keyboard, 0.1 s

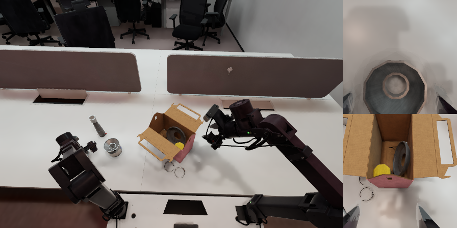R 160 517 337, -53 75 40, 61 0 79, 60. L -464 781 347, -29 91 30, 72 0 70, 87. Camera 817, 1 77 64, 100 -2 0

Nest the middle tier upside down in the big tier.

R> x1 L> a1 w1
